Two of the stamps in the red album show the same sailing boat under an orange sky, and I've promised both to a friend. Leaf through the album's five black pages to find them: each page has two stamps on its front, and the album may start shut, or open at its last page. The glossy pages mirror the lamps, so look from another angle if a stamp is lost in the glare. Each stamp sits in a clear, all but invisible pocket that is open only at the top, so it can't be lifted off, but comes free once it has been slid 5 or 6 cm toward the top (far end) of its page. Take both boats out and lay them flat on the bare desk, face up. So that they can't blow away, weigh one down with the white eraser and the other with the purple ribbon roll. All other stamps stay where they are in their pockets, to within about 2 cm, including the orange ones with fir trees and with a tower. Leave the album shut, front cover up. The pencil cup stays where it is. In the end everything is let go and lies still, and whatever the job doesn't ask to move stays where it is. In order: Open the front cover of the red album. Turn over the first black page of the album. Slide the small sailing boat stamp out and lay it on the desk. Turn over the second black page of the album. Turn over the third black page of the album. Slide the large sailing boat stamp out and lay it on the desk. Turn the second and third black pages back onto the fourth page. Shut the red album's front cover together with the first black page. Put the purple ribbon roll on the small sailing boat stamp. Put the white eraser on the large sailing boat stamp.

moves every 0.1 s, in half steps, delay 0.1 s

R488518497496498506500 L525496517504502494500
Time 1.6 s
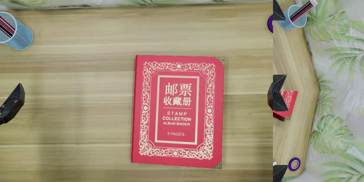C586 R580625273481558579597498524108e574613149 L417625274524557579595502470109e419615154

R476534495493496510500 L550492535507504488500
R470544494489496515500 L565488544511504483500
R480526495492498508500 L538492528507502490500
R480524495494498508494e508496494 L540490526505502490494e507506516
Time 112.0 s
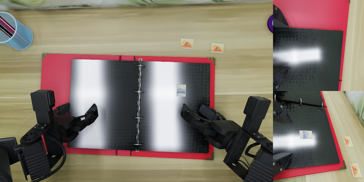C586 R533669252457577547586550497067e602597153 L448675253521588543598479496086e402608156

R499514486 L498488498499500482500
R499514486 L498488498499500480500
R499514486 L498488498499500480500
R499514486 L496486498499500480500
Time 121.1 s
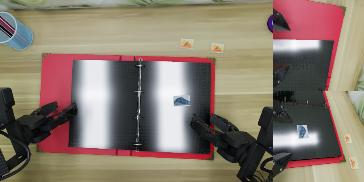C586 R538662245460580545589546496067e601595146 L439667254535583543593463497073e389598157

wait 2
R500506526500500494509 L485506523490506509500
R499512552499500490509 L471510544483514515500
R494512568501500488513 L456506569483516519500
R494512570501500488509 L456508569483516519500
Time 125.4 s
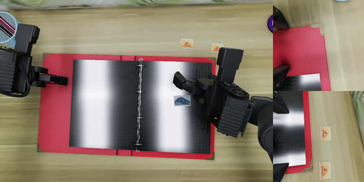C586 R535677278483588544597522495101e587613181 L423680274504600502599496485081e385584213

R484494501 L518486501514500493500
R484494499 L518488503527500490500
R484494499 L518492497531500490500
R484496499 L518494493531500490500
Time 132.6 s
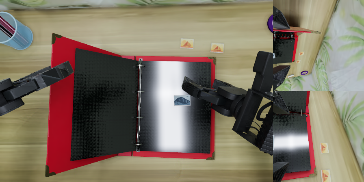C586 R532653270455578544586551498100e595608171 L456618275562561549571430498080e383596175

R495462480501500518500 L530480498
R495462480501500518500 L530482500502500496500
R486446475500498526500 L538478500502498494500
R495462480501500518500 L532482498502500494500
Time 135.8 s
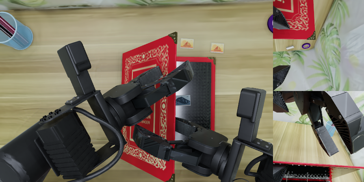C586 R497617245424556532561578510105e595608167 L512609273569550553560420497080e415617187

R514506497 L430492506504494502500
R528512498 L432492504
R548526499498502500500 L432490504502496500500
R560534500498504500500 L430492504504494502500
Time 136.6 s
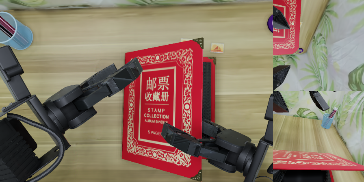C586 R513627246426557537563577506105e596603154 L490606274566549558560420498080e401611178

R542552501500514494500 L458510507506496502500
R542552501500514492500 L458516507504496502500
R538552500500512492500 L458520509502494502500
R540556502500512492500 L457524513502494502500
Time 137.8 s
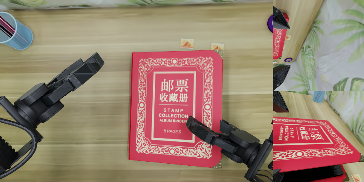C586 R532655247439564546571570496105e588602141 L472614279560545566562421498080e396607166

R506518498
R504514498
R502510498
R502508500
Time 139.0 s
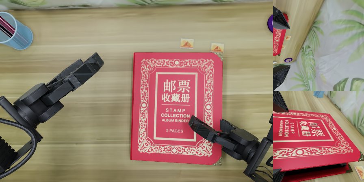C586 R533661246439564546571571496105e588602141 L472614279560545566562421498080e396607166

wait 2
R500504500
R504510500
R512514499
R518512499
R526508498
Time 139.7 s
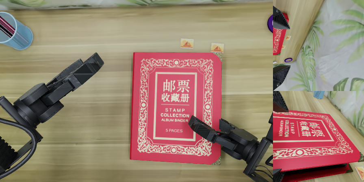C586 R534662246438563546570572497105e588602141 L472614279560545566562421498080e396607166

R530506498
R528504498
R522504497
R520504497
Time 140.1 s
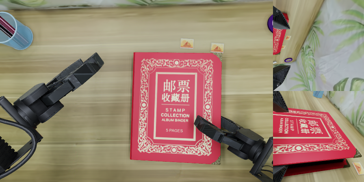C586 R538661246438563547570571497105e590601141 L472614279560545566562421498080e396607166

R520504497
R520504497
R518504497
R514506497
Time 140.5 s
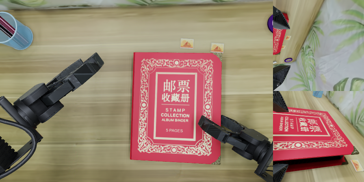C586 R540661246438563547570571497105e591600141 L472614279560545566562421498080e396607166

R510506497
R508506498
R506506498
R506504498
R506504498
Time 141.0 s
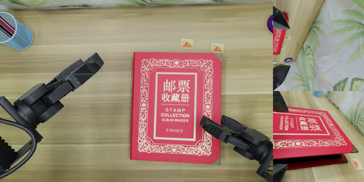C586 R541662246438563546570571496105e591600140 L472614279560545566562421498080e396607166

R504502498
hold
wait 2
R526486506500502496500
R551472513500502494500
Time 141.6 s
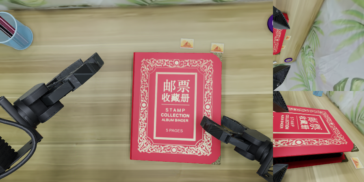C586 R544660246439565546571570495105e593599141 L472614279560545566562421498080e396607166

R553470517500502494500
R548490533497508490500
R547504553495512484500
R544506561495512484500
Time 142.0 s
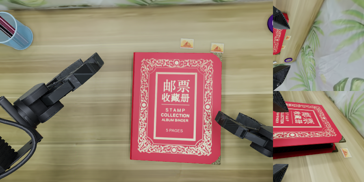C586 R554659251447571547576564489105e596598145 L472614279560545566562421498080e396607166

R540504564495512486500
R542506564495512484500
R540506564497510484500
R540504564497512486500
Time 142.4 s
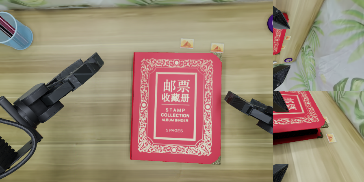C586 R564662264462579548582553479105e599601157 L472614279560545566562421498080e396607166

R540506564495512486500
R540506562495512484500
R540504564495512484500
R540504564495512484500
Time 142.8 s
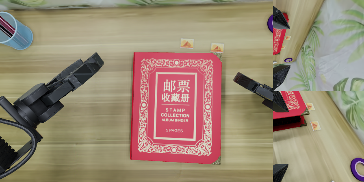C586 R573664275476585547586541469105e601603168 L472614279560545566562421498080e396607166

R540504564495512484500
R538504564495512486495
R540504566495512486495
R542504564495512484500
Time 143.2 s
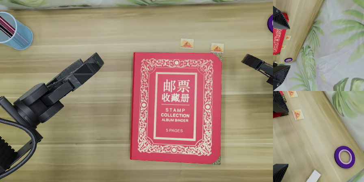C586 R582666287490589544587530460102e600603181 L472614279560545566562421498080e396607166

R542504564495512484500
R540506564495512484500
R538504564495512484500
R536504564495512484500
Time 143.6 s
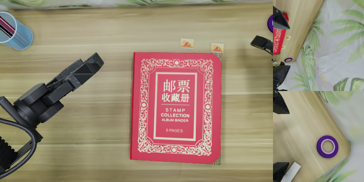C586 R591668296503591540586518452100e599603192 L472614279560545566562421498080e396607166

R538504566495512484500
R534504560495510486500
R518498541498506492500
R516498533500506494500
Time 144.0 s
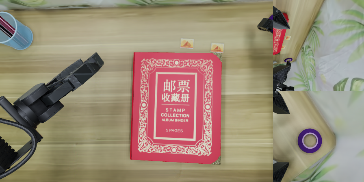C586 R598669306514592536584508446100e595601204 L472614279560545566562421498080e396607166

R518502531498506492500
R514502531498506494500
R510500527500504496500
R509500521500504496500
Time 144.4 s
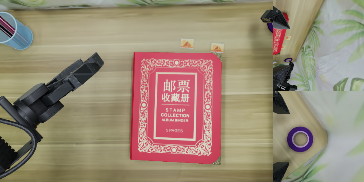C586 R602670312521592534581503442100e593599211 L472614279560545566562421498080e396607166

R507500518
R505498518500502498500
R505500516500502496500e485498519
R503500516
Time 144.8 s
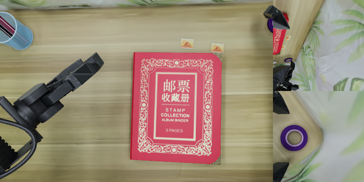C586 R604671314524591533581500441100e592598214 L472614279560545566562421498080e396607166

R501500514500502500500
R503496512
R496498508
R498498504
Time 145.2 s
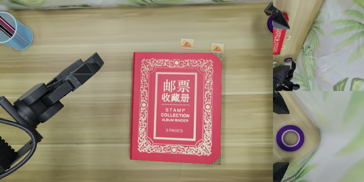C586 R605670315524591532580500440100e591598216 L472614279560545566562421498080e396607166

R498500504
R496498504
R496498504
R496498502
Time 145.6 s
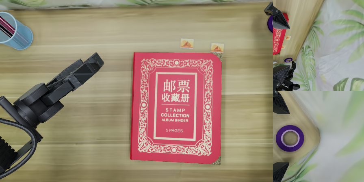C586 R605670316524591533580500440100e590598216 L472614279560545566562421498080e396607166

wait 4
R502510506498500498492
R507520510498500498492
R504516508500500500493
R506514506500500500491
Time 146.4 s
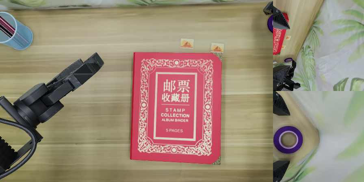C586 R605673317525591532580499440092e589597218 L472614279560545566562421498080e396607166

R506516506500500500494
R504516506
R502508504
R502508502
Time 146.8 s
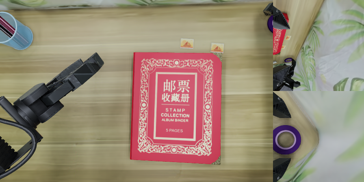C586 R606675318525591532580499440087e589596219 L472614279560545566562421498080e396607166

R502510502
R502514502
R502514502
R502510500
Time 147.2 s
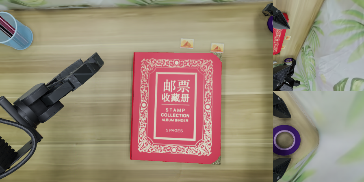C586 R606678318525591532580500440087e588596220 L472614279560545566562421498080e396607166

R502506500
hold
hold
hold
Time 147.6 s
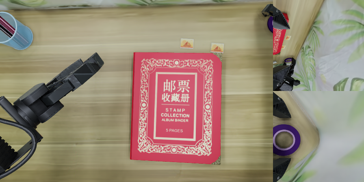C586 R606678318525591532580499440087e588596220 L472614279560545566562421498080e396607166

hold
R500504500
R500506500
R500508500
R500508500
R500510500
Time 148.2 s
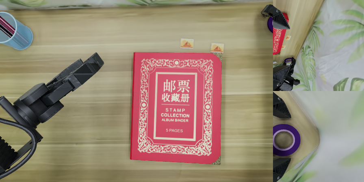C586 R606680318525591532580499440087e588596221 L472614279560545566562421498080e396607166

R500510500
R500510498
R500514494
R500500500500500500500
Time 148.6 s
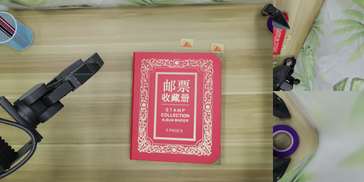C586 R607680320525591533580500440088e587596221 L472614279560545566562421498080e396607166

R500500500
hold
hold
hold
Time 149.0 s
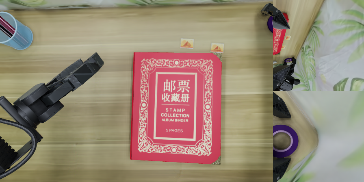C586 R607680320525591533580500440088e587596221 L472614279560545566562421498080e396607166

hold
R498498494498500500490
R497494488498500500490
R497492490498500500480
R504494494500500500484
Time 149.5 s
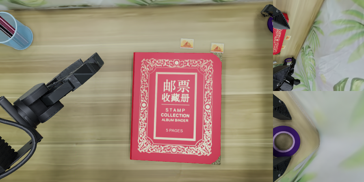C586 R605679319524591532580500440077e588596221 L472614279560545566562421498080e396607166

R506498498500500500485
R506502496498500498492
R504502496498500500493
R504502496500500500493
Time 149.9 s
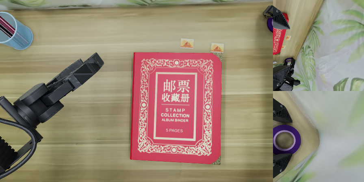C586 R606678319524591533580500440069e588596220 L472614279560545566562421498080e396607166

R504502496
R504502498
hold
hold
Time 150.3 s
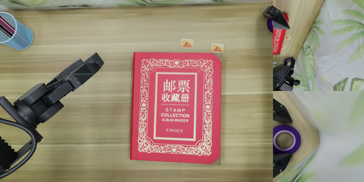C586 R606678319524591533580500440069e588596220 L472614279560545566562421498080e396607166

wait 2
R502488498
R500476498
R474466494500492500490
R445462489502482500490
R437468486502480500490
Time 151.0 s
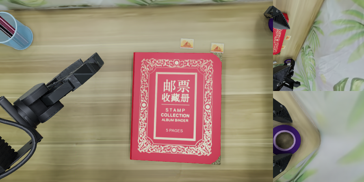C586 R600673316522592533584499446069e590598217 L472614279560545566562421498080e396607166

R437482482502478500490
R433492480502476500490
R428498476500476500490
R426498476500476500490
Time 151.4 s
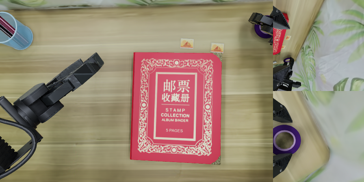C586 R588671312517592536591499459069e590601212 L472614279560545566562421498080e396607166

R425496478502474500490
R423498479500474500490e485520483
R423498479500476502490e483518487
R423496481502476502490
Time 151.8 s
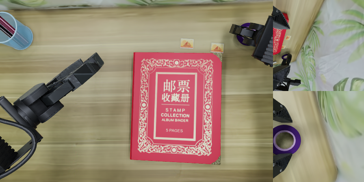C586 R572671307510592539597499477069e589604209 L472614279560545566562421498080e396607166

R433496482502478502490
R451498487500484500490
R463506490500488500490
R465512492502490502490
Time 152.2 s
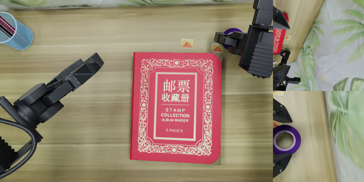C586 R564672304506592540599499487069e587605207 L472614279560545566562421498080e396607166

R468512494502490502490
R474510494500492500490
R478506497500494500490
R478504499502494502490
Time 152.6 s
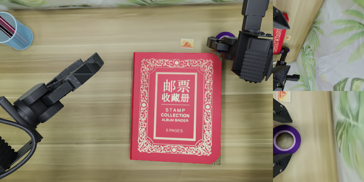C586 R560675303504592540600499492069e587606206 L472614279560545566562421498080e396607166

R482502501
R484502499502496500490
R486502499
R482502499500494502490
